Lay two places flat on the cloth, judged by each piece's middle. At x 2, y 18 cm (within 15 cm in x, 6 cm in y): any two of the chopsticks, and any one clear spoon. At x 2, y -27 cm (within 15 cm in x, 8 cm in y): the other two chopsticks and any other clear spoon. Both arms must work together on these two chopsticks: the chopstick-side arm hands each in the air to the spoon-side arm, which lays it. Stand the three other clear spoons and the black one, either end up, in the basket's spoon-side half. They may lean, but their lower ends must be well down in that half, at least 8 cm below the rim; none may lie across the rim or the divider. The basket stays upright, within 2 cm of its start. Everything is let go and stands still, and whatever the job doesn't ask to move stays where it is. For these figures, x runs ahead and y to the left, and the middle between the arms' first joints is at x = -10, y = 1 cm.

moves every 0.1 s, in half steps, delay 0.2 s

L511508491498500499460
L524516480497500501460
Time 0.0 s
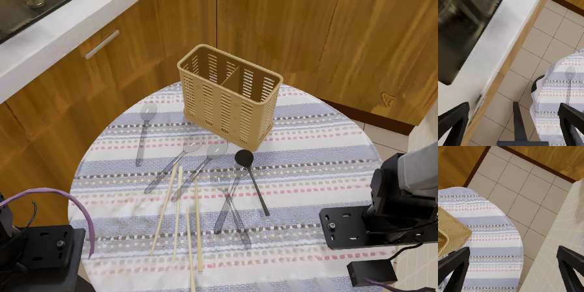C554 R574564371495588546600502507090 L396563359498588547600498507090

R485506497500500500460 L551536450493498500466
R470512494502500501460 L577550427491496499486
R428530484504502501471 L594560407488494499493
R398538478508506498490 L597566399487488498500
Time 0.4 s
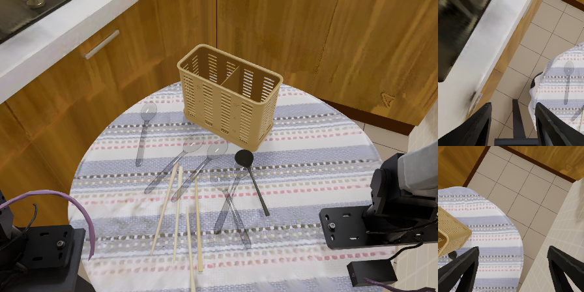C554 R572565370494589545600502508051 L405568354500590544600498504037

R373544476513510499495 L593574397483482500500
R372546482516518501500 L588580393480478501500
R371550489518524503500 L581582393482472502500
R374550493519530504500 L577582395482466505500
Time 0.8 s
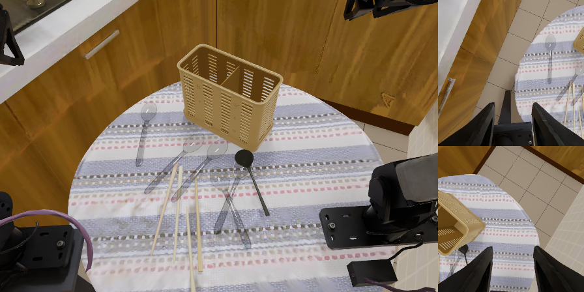C554 R550575363492589545599500517042 L426579338505593538600497495037

R371548496521532505500 L574578400485462504500
R370552498521532505500 L573576405487460505500
R366554497521530505500 L574580410487460505500
R365554494521528505500 L580580412489462505500
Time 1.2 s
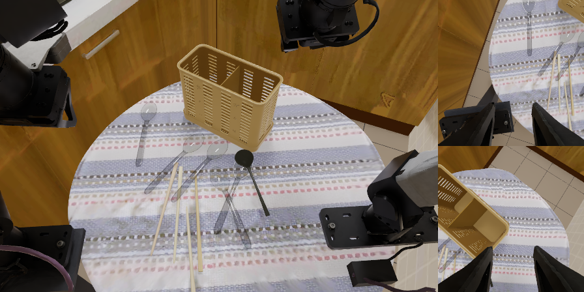C554 R526585358495587548599498514042 L444591319505596528600497494037

R362552492521526508500 L589578413490466500500
R356544493522524510500 L596576411490470498500
R350536496523522513500 L600576409488472496500
R349540493523520513500 L602576405486476495500
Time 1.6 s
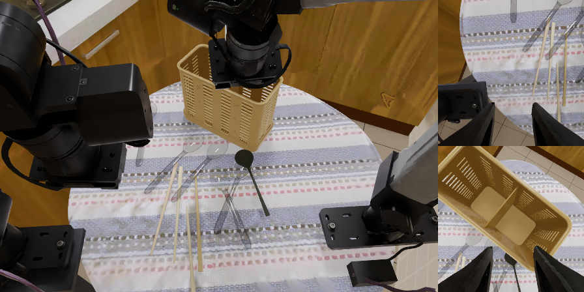C554 R503598353500585552599494509042 L460605304499598521600501502037

R354550489520518509500 L610572404485478494500
R359558485520516506500 L616566403484482491500
R367570485518516505500 L600568416485484494500
R377580485517514504500 L578568430488486496500
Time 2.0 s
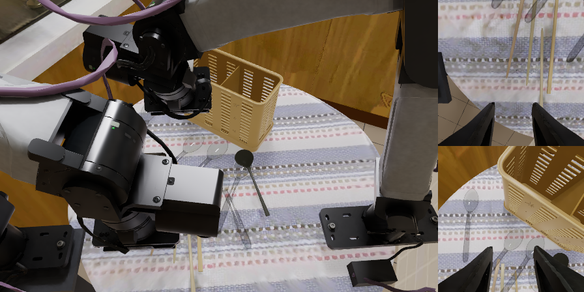C554 R478609350501582557600497503042 L478618288498599514600501508037

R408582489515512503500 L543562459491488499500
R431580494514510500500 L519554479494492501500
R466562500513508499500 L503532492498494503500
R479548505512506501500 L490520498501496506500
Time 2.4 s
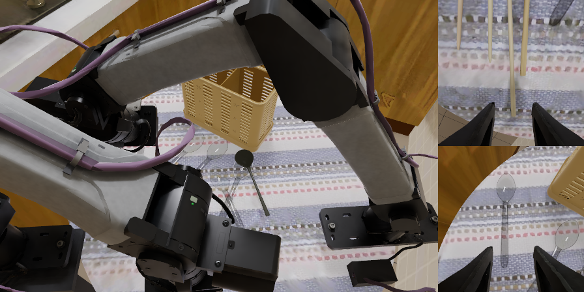C554 R459624346501580561600499499042 L489629280501600508599498512037

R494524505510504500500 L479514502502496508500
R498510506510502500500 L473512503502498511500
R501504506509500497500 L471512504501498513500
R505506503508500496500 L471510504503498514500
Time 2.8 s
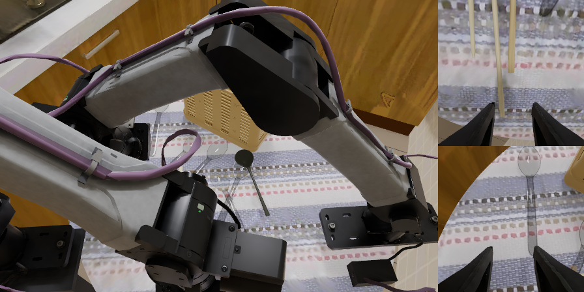C554 R456630346501579562600501497042 L492630279504600507599495513037

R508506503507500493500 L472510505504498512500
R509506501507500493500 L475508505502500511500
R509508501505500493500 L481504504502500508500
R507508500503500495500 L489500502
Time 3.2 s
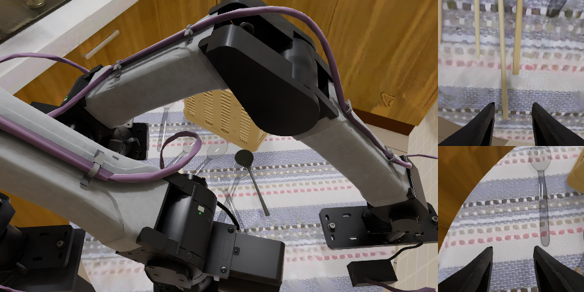C554 R456630347501577563600502497042 L489631279501600508599498514037

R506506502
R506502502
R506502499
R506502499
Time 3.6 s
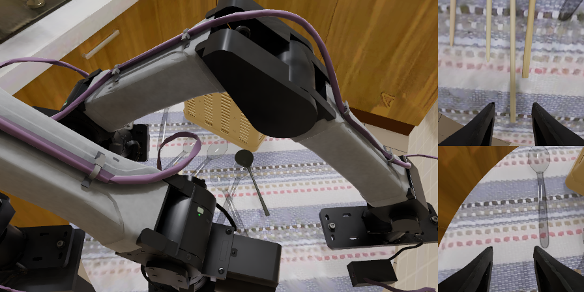C554 R456630347502576565600500497042 L488631279498600508599501514037

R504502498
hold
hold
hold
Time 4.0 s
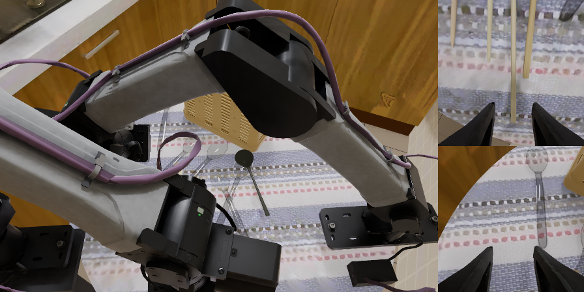C554 R457630347502576565600499497042 L488631279498600508599501514037

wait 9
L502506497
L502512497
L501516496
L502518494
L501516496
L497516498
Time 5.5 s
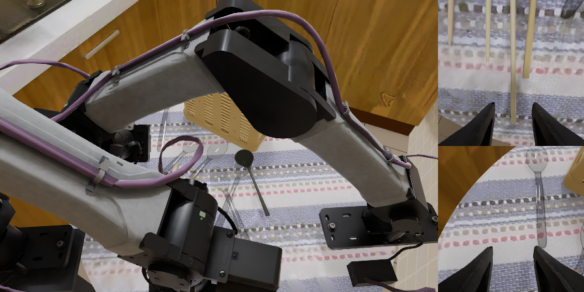C554 R457630347502576565600499497042 L488632279498600508599501513037

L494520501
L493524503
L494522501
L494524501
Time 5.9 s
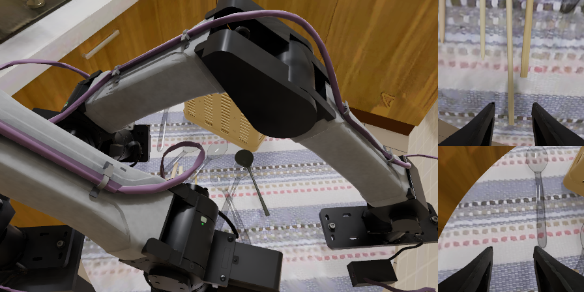C554 R457630347502576565600499497042 L488634278499600508599500513037

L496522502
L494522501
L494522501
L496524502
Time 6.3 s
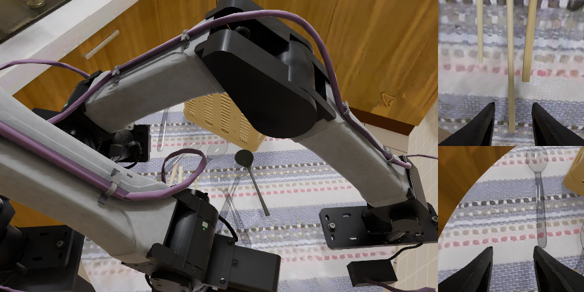C554 R457630347502576565600499497042 L488636278498600508599500513037

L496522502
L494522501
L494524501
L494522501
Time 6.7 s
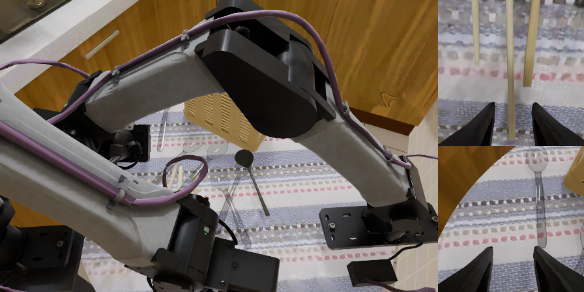C554 R457630347502576565600499497042 L488639278499600508599500513037

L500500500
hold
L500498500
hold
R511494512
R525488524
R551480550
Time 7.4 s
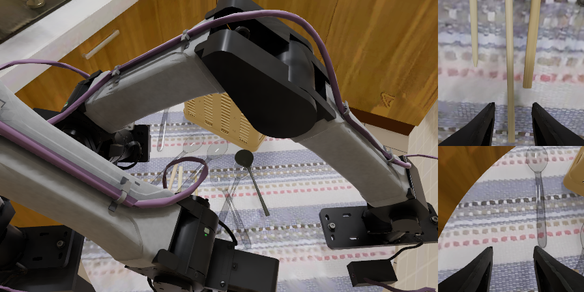C554 R457631347503576565600499497042 L488639278499600508599500513037

R563462570
R539468566502498511500
R506488548504496512500
R482500522504494512500
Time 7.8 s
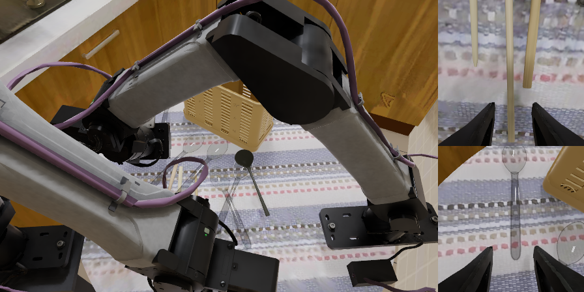C554 R470632354508577563600494495042 L488639278499600508599500513037

R478500504502492508500
R484496501501494506500
R488494504502496504500
R491494503
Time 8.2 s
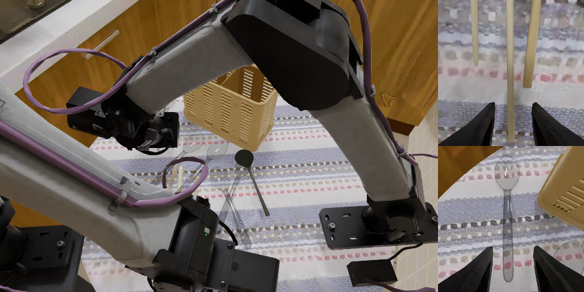C554 R469633356505577564600498496042 L488639278498600508599500513037

R492494502
R494494501
R496494502
R499494502
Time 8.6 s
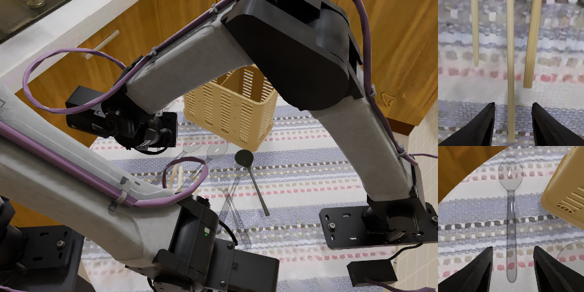C554 R468633356503577564600498497042 L488639278498600508599500513037

R499496502
R500496500
R500496500
R500496500
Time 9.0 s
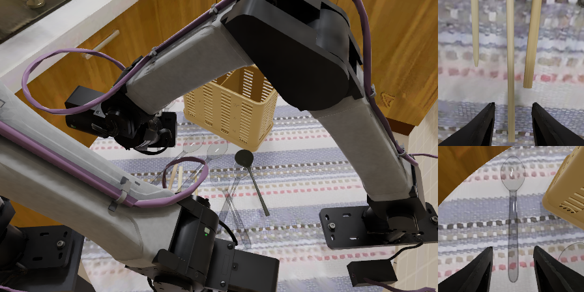C554 R468633356503577564600498497042 L488639278498600508599500513037

R500496500
R502496501
R502496501
R500496500
R499494502
R499494502
R499494502
R499494502
R499494502
R499496502
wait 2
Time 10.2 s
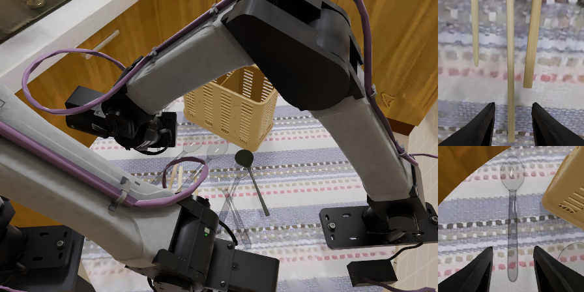C554 R468632356503577564600499497042 L488639278498600508599500513037

hold
R499508504
R500516507
R500528507
R501540506
R504548505
R507552505
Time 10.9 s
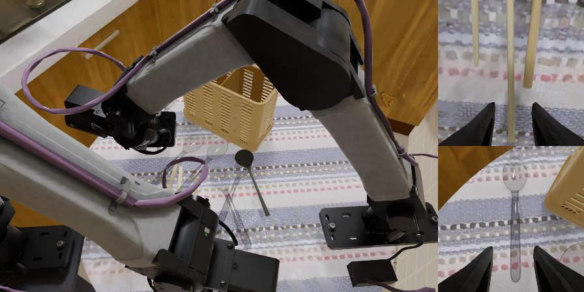C554 R467633357501576564600501497042 L488639278498600508599500513037

R509550504499502494500
R512548504498502492500
R513546502498502492500
R513542502498502492500
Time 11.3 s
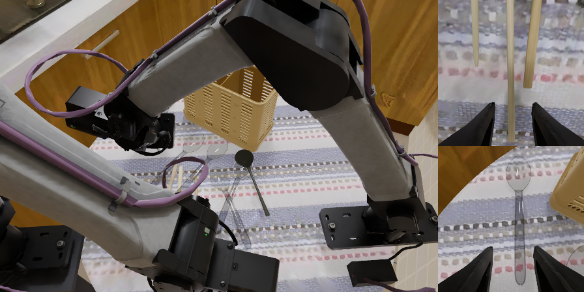C554 R466634357500576565600503497042 L488639278498600508599500513037

R513542502498502492500
R515542503497502491500
R513536502498502492500
R509522501
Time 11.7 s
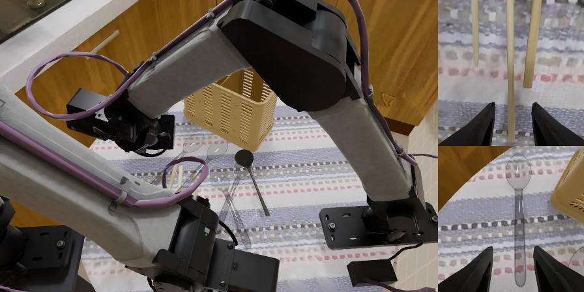C554 R466636357501576565600501497042 L488639278498600508599500513037

R503506499
hold
hold
hold
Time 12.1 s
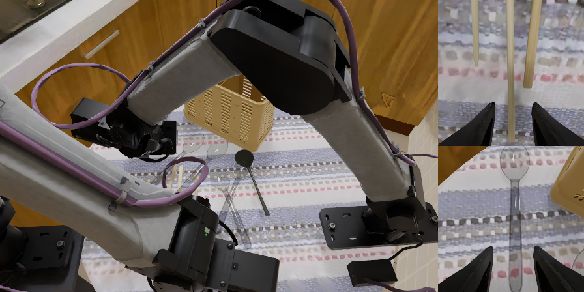C554 R467639357503576564600499497042 L488639278498600508599500513037

R502504501
R502508501
R500508500
R501506498
R501506498
R501506498
R501506498
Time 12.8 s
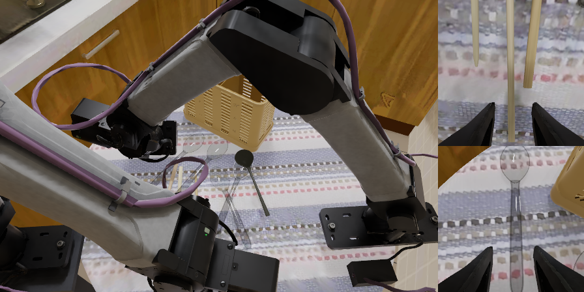C554 R467639357502576565600500497042 L488639278498600508599500513037

R502506497
R502506497
R502506497
R502506497
R503506499
R503506499
R502506497
R502506497
R502506497
R501506498
R502506497
R501506498
R501506498
R502506497
R502506497497498498460
R502508497497498498460
R503508495497498498482
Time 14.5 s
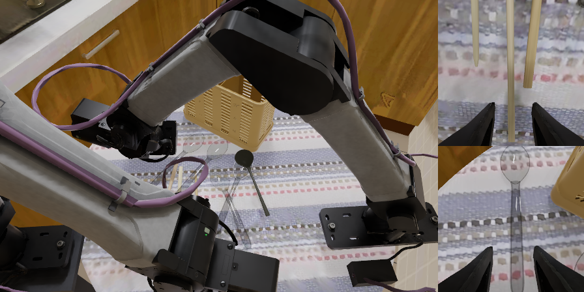C554 R467639357502575566600501497018 L488639278498600508599500513037

R506508495497498498490
R506508495497498498490 L500504500500502500464
R506508495495498497490 L500506500500502500464
R505486496497500498490 L500506500500500500486
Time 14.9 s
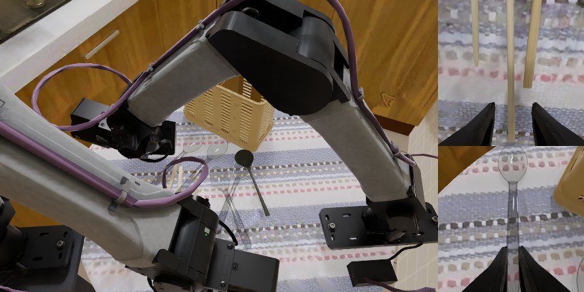C554 R466639357501575566600501497011 L488639278498600508599500513015

R503466495 L500506500
R502418497497500501490 L500486500
R500370500 L500464500
R488316511494504513490 L476442525
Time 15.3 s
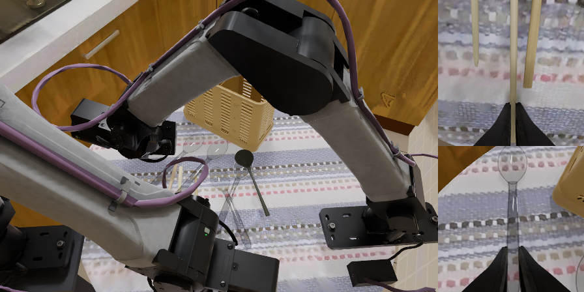C554 R468639357503576565600498497011 L488639278498600508599500513004

R472270522493508527490 L453426547
R475252529491514538490 L412444585502504501497
R494258523487518540490 L377476614503506507497
R538284505471526548490 L359502626502508511497
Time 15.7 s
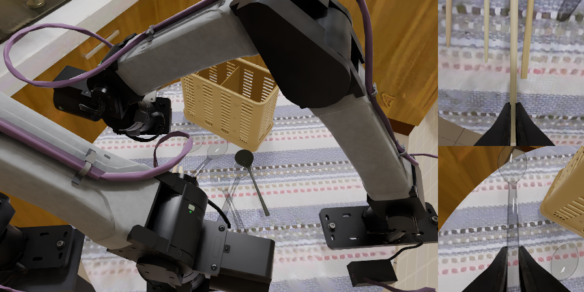C554 R464616359501579561600503494011 L486628283504600507599495514004

R572300487457532558490 L363508624502512511497
R611318470442544569490 L375504618501518506497
R622324461434552581490 L377502614502522504497
R632348446425556584490 L384510604501524506497
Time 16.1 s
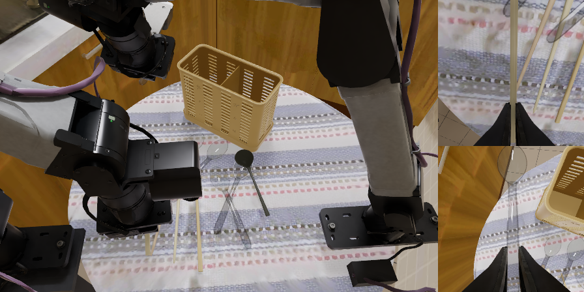C554 R472591361492588546594522475011 L464627305501600508598498519004

R638372435415558580490 L393516594500526507497
R627392430411554572490 L429542558498528506497
R615398426412548568490 L461564529498526503497
R582416428428534555490 L490566508500524500497
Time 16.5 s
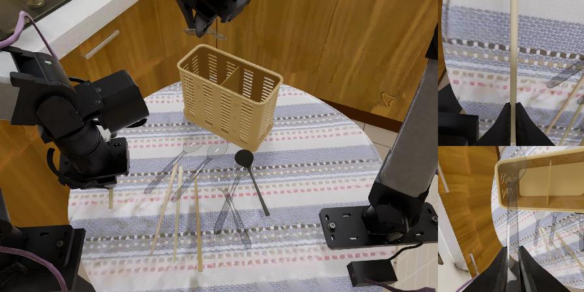C554 R496572359469593518566535434011 L445628322499600508598500519004

R553428430446520543490 L504558508502516497497
R519444440470506530490 L510534514505508493497
R503452453485500521490 L510520514505504493497
R500456468497498518490 L508512510503502495497
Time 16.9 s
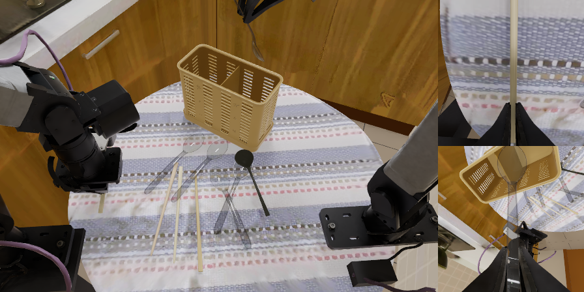C554 R508566354453588495546519413011 L443636321498600506600502509004

R500458478504498515490 L501512506
R500458483508500513490 L499512502
R501460484509498511490 L497512501
R504462488509500511490 L496510499
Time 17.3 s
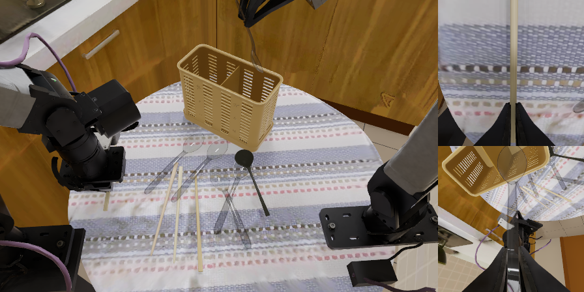C554 R508565351451587490546516413011 L445636323500600508600499508004

R502470494509500508490 L497506501
R498482499505500506490
R496494502
R498502503
